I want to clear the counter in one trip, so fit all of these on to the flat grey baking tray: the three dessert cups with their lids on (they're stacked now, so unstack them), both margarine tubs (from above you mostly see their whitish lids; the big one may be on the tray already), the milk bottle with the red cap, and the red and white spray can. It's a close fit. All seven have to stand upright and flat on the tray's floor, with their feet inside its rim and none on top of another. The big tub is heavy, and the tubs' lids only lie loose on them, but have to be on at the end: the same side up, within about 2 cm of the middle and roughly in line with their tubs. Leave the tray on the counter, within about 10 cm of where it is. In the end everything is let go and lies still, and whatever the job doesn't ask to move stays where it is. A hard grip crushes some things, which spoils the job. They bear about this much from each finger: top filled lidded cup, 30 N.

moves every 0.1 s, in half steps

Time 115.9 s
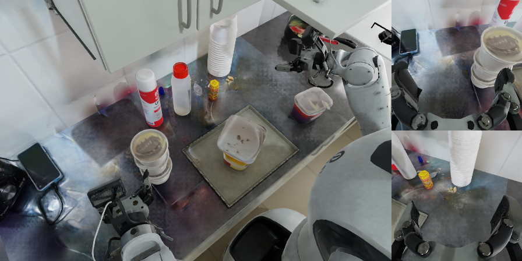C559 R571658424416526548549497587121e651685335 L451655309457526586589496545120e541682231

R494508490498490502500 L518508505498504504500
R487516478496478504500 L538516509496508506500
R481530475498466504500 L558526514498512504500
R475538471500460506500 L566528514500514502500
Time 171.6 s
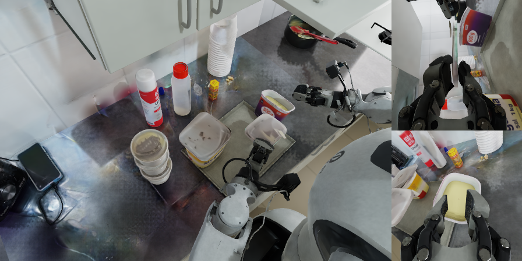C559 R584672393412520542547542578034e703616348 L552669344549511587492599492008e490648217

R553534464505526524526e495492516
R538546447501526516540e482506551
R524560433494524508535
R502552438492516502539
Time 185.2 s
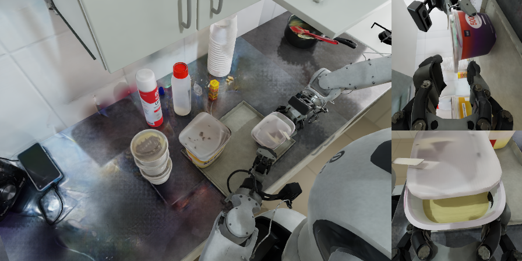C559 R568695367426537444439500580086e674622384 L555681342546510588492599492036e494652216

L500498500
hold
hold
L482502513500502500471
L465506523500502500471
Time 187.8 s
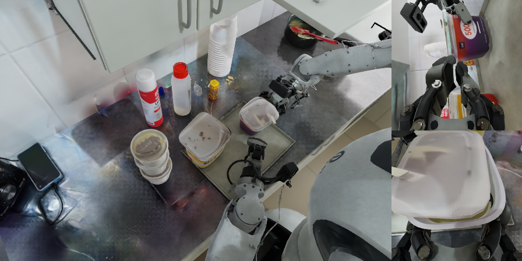C559 R553694383427538444439500579086e658622392 L550682355523510597494599491000e499661224

R446500562 L521500519500478498500
R461504545 L523500529500478498500
R477506529 L521502537500478498500
R495508518 L522502549500480498500
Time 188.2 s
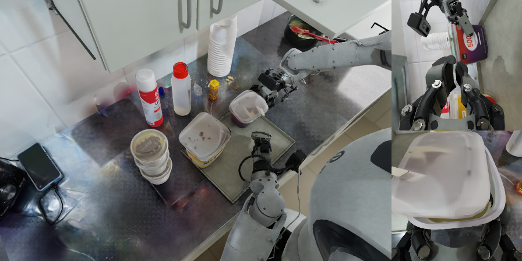C559 R547695391427538444439500579086e649624394 L553682362507510599496599490000e507670231

R504506514 L520504557500480498500
R504502508500502500522 L516502556500486498500
R502502504500502500522 L514504550500490498500
R500498502500502502515 L503502530
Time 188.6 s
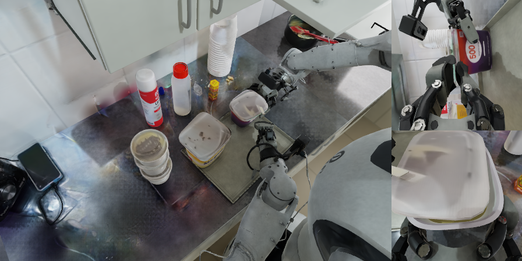C559 R547695392426537444440500580106e648624394 L556683372497510599498599490000e516675241

Re496490502 L500500510
Re494490502
hold
hold
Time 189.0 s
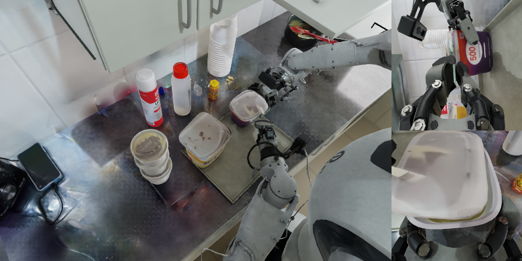C559 R547695392425537445440499580107e648623394 L556683372497510599498599490000e516676242

hold
hold
hold
hold
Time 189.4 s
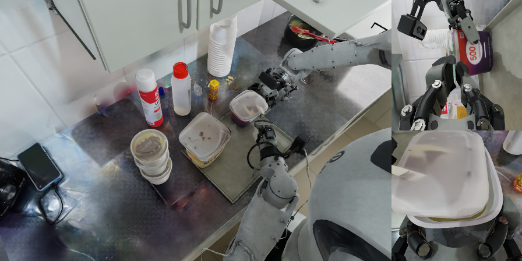C559 R547695393425537445440500580107e648623394 L556683372497510599498599490000e516676242

hold
hold
L498500508
L496500514
L499500518
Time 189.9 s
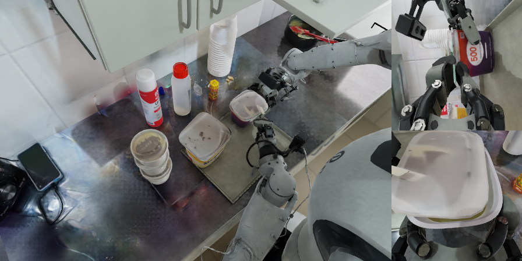C559 R547695392425537445440499580107e648623394 L555683374497510599498599490000e516676243

L501500518
L503500520
L503500520
L505500518e497496522
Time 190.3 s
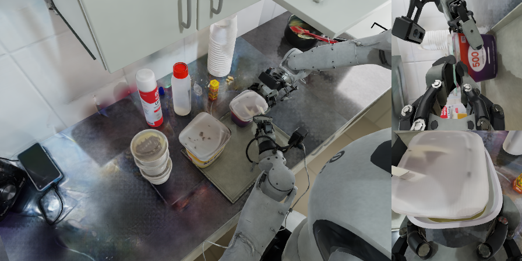C559 R547695392425537445440499580107e648623394 L555683378496510599498599490000e517676247

L505500518e497496522
L506500510
L504500502
L504502500
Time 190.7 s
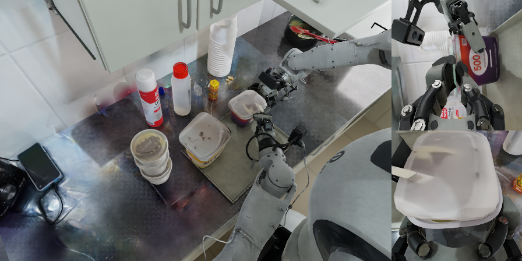C559 R547695392425537445440499580107e648623394 L555683380496510599498599490000e517675249

L504502500
L504500500
L504500498
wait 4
R518498513 L499496480
R537496527 L499490460
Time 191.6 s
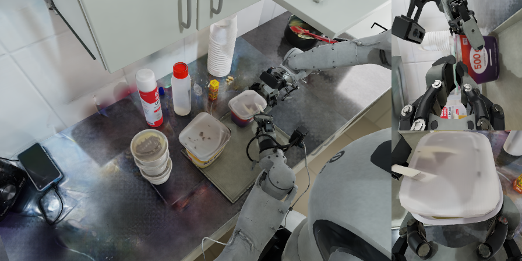C559 R549695393426537444440500580107e649623394 L556682377497510599498600490000e516675247

R554490546 L481476457496492486514
R560484550 L461462461493484472510
R554480546 L431444470497474458525
R547480540 L415442477496468446518
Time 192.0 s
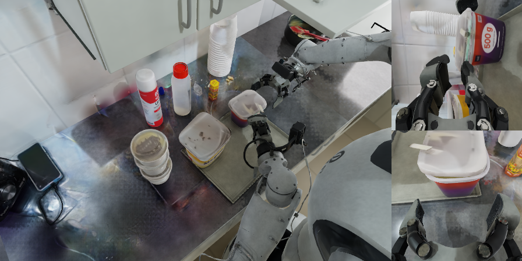C559 R560691401426537444440500580107e654622393 L546674370487516598524596487021e518676240

R525488525e502482500 L405444485500462444527
R508498512e490482504 L406446491504460444518
L404456499508458444525
L400458503512456446517
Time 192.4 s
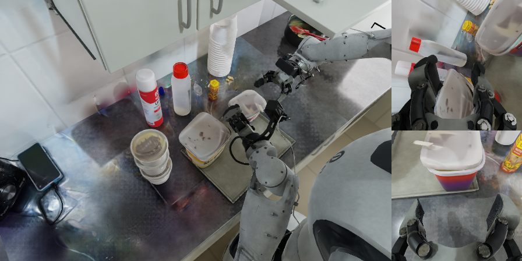C559 R562691404425537445440500580107e654619393 L527665369467523592562578503053e527680241

L398470507516456445525
L394476509518456447517
Re484484505 L390486508520454449523
Re482480505 L388488508524454451515
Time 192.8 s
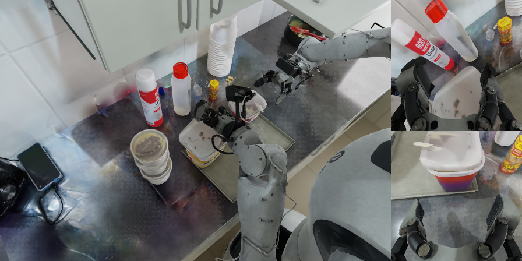C559 R562690404425537445440499580107e653618394 L506660370449526582581547536082e538681250

L390494508526454453516
L390492506529452455509
L394496509529456459507
L394498515529458461500
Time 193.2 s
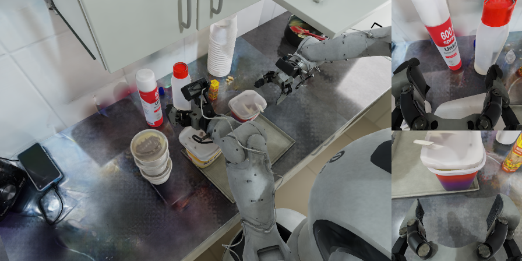C559 R562691404426537445440500580107e652617394 L487659372434529570575515564094e545680261

Re480480505 L415506523519472475500e468478551
Re476478505 L437510530510486488500e447484530
L463506517
L486500504
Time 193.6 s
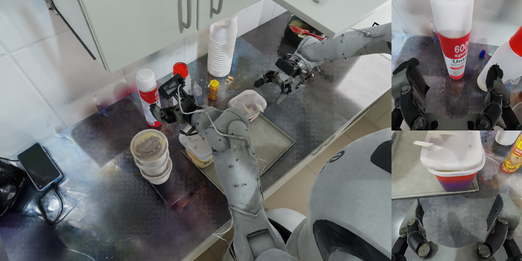C559 R562690404426537444440499580107e649615394 L474660376429531563566499575096e539676269

hold
hold
hold
hold
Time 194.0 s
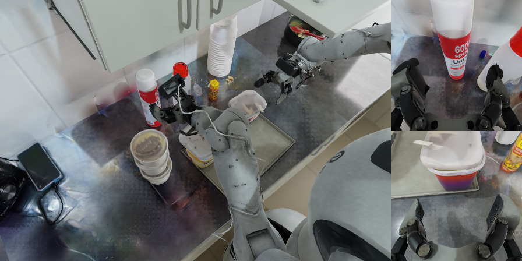C559 R562691404425537445440500580107e649614394 L473660376429531563566499575096e539676269

hold
hold
hold
L481510517
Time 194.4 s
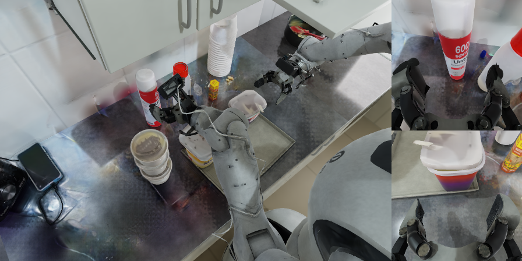C559 R562691404425537445440500580107e649614394 L473660377429531563566499575096e538676270

L463520531
L449524542
L446520548e449474530
L453510544e447472526
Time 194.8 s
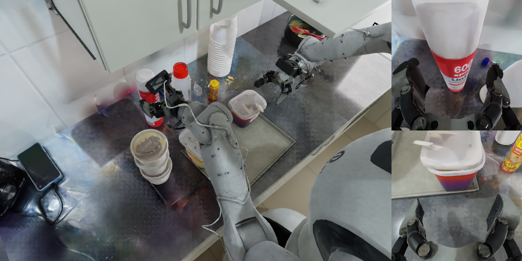C559 R562691404425537445440500580107e649614394 L463665385429531563566498575096e532672275

L457498533
L481496521500502502463
L494498506500500502463
L502500502500500500475
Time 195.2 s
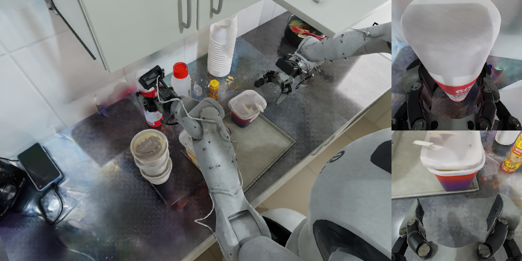C559 R562691404425537445440500580107e649614394 L459664388429531563566499575066e528669277

L502500502500500500493
L502500502500500500494
L502500502500500500494
L502488502
L502476502500500500504
L502458502500500500490
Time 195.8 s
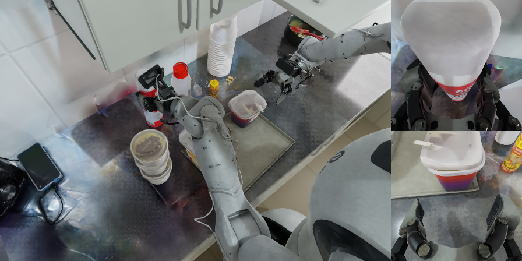C559 R562691404425537445440500580107e649614394 L459664388429533562566500575066e528669278

L502444502502502502504e472486505
L500454504e476490501
L496476500
L498488500
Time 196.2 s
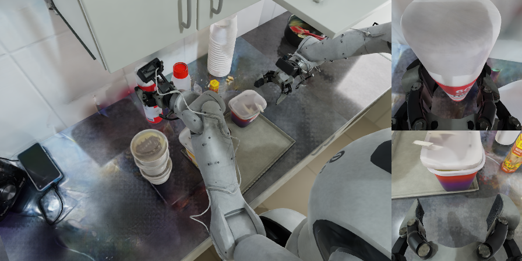C559 R562691404425537445440500580107e649614394 L459658389430532563567499575066e525667278

L498490500
L498490500
L498490500
L500490500
L500492500
hold
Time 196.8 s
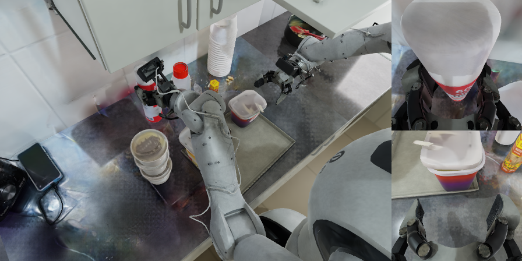C559 R562691404425537445440500580107e649614394 L459657389429531563567499575066e525667278

hold
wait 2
L512470494500504500500
L526440487500508500500
L547426472502520502500
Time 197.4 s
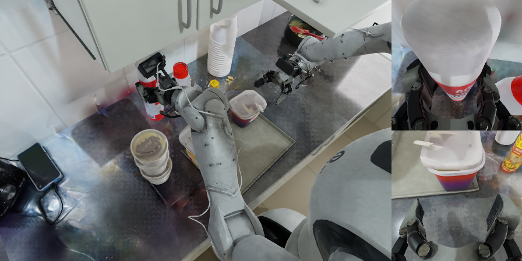C559 R562691404425537445440500580107e649614394 L463650386433532567570500571066e523667277

L563436460502532502500
L569460460502534502500
L569474468502534500500
L578490487500536498500
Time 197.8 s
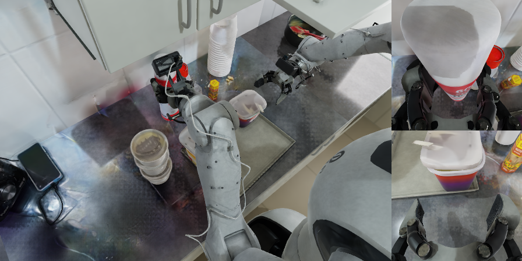C559 R562691404425537445440500580107e649614394 L476642381450531581585499553066e522671269

L580494501500536500500
L589504523500534500500
L591510537500530500500
L598516547500528500500
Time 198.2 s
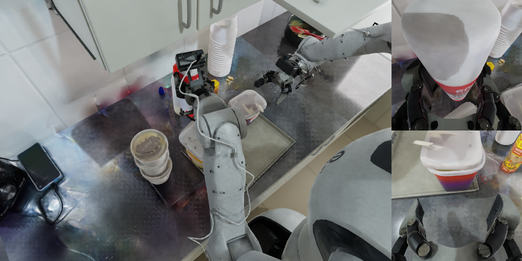C559 R562691404425537445440500580107e649614394 L494642384470530591595500531066e523672267

L596518547498524498500
L587520531498516498500
L579516515500510500500
L571522480500506498500
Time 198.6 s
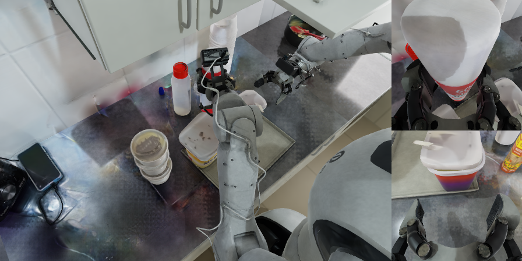C559 R562691404425537445440499580107e649614394 L513645390481531593598500519066e527674268

L568526450
L554544444
L544562453
L529566467
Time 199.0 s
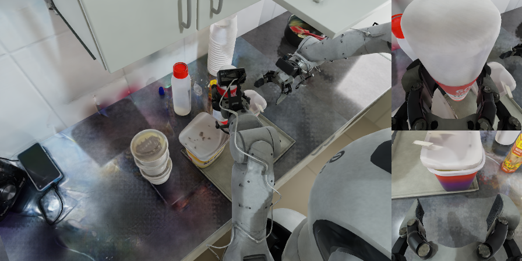C559 R562691404425537445440499580107e649614394 L522654381482530594598500519066e532679257

L519560479
L512546488
L512538490e521508475
L508528494e519506481
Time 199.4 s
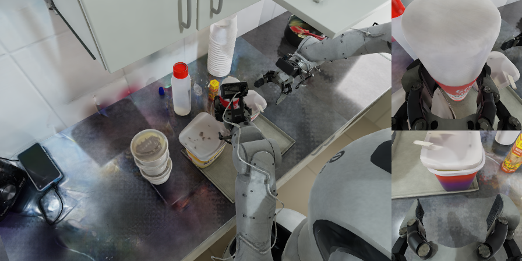C559 R562691404425537445440499580107e649614394 L525662378482531594598500518066e535681250

L508522496
L504510498500502500521
L502506500500502500521
L500508500498500498515
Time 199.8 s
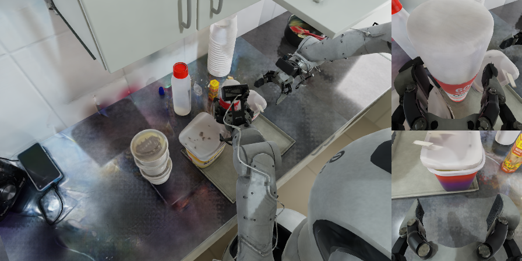C559 R562691404425537445440499580107e649614394 L525663378483530594598500518084e536681249

L500510500
L500510500
L500510500
L500508498
